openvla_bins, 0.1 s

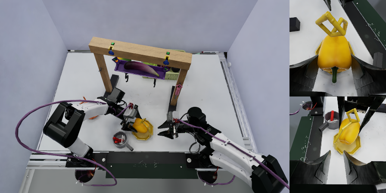R 74 169 861, -97 9 21, 3 -85 52, 31. L -33 151 921, 87 48 10, -38 79 -48, 68. Camera 944, 1 -51 -86

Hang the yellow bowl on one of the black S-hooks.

128 128 128 128 128 128 84 129 130 128 128 128 129 75
